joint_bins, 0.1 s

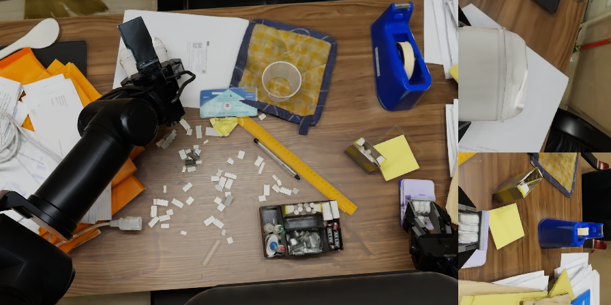R joints 62 -22 -6 -125 -24 9 -11, 211 -318 87, 79 -3 -62, -4 -100 0, 34. L joints -29 19 -47 -65 77 21 53, 539 181 22, 54 20 -82, 34 -94 -1, 88. Camera 167 39 911, 21 -1 -98, -6 -100 0

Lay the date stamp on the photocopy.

128 128 128 128 128 128 128 44 128 127 128 131 127 127 126 182
